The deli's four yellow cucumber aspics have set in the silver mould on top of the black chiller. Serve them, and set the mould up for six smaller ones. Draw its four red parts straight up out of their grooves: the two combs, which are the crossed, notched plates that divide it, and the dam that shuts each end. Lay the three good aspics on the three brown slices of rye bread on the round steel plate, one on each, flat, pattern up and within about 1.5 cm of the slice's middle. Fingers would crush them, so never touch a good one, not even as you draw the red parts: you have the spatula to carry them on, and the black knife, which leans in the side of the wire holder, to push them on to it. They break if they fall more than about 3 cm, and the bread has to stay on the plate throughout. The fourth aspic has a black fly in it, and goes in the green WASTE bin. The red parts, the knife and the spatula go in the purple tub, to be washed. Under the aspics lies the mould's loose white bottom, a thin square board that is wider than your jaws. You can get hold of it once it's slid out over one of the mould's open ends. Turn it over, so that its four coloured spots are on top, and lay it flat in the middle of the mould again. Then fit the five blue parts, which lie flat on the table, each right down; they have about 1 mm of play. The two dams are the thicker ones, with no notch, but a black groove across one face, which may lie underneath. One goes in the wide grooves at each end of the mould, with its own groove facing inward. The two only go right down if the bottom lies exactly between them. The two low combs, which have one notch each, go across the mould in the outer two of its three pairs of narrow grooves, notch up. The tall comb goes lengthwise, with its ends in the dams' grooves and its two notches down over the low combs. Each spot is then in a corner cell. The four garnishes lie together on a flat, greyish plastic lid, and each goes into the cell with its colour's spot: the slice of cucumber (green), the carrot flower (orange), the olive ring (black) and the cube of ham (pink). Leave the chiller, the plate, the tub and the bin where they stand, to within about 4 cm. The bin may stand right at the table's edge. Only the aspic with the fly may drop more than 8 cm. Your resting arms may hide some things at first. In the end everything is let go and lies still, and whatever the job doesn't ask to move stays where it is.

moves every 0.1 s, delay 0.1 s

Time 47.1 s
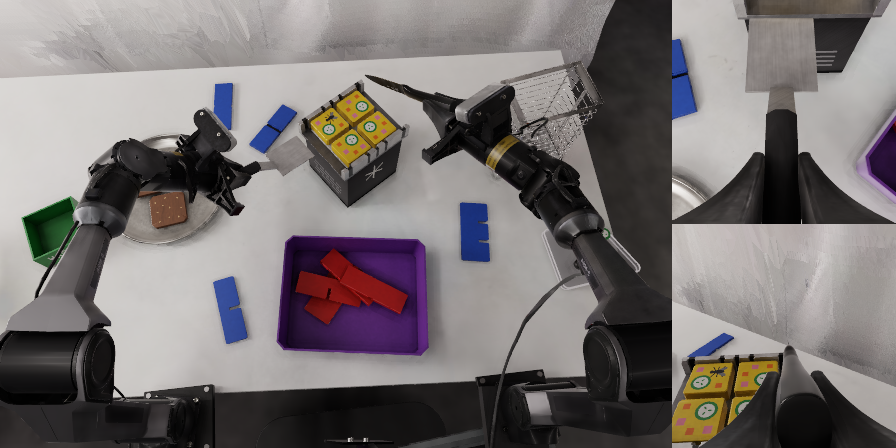C567 R533655368441521578580498561016 L455678349548580537561500421018

R501510500497500499490 L508502506
R501518500494499498490 L516504511499499500490
R500521500494498498490 L514511511
R500520500495499498490 L508518509
R500516500 L500515506
R501514499 L498510504
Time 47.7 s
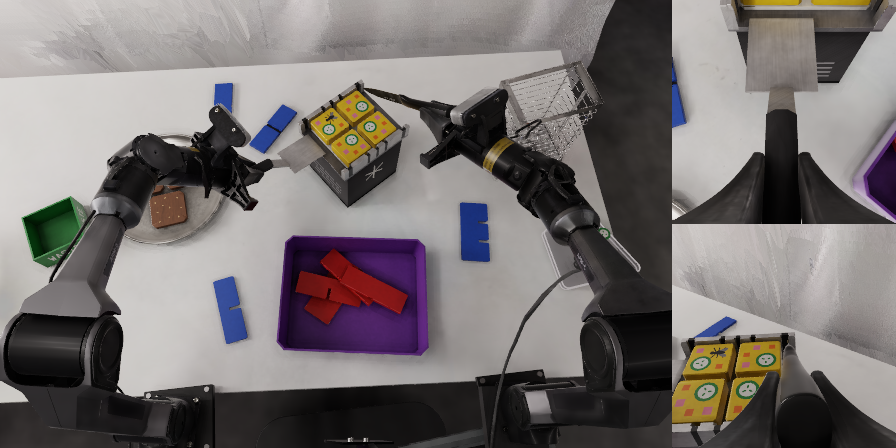C567 R532661369440527576579500562016 L460680352549580535562498421018

R501511498 L501506503
R500508498 L505505505
R497505496 L504504504
R494503494 L502504503
R493503492 L499503502
